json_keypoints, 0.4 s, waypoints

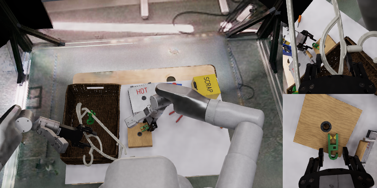R 370 -37 78, -10 24 -97, 92 38 0, 38. L 280 201 236, -21 -83 -51, -70 49 -51, 48. Camera 14 -5 1238, 41 -1 -91, -7 -100 -2
{"right": {"points": [382.2, -66.0, 193.8, 343.6, -48.1, 77.9, 397.3, -25.8, 78.0]}, "left": {"points": [305.7, 301.3, 297.2, 256.5, 218.3, 218.1, 304.4, 184.7, 253.0]}}

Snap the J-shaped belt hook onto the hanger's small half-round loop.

{"right": {"points": [396.7, -105.6, 182.6, 346.6, -56.6, 81.0, 400.4, -35.2, 81.3]}, "left": {"points": [305.6, 301.4, 297.0, 270.0, 208.9, 227.9, 290.4, 194.5, 242.7]}}
